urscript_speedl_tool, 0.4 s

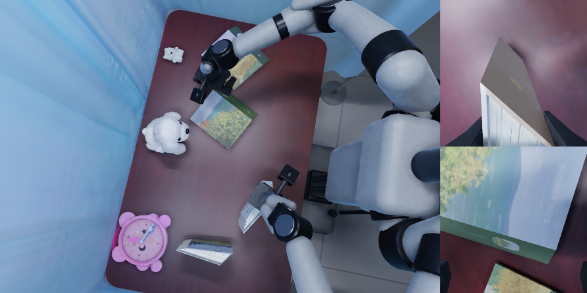R -14 1005 352, 18 96 -21, -85 26 46, 89. L 134 890 -17, 9 98 15, 83 1 -56, 35. Camera 1085, -1 99 15, 100 1 0

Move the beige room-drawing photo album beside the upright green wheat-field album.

speedl(in_tool([0.000, 0.000, 0.000, 0.00, 0.00, 0.00]), a=5) # right
rq_move(0) # right
speedl(in_tool([-0.117, -0.066, -0.014, -0.16, 0.01, 1.01]), a=5) # left
rq_move(255) # left
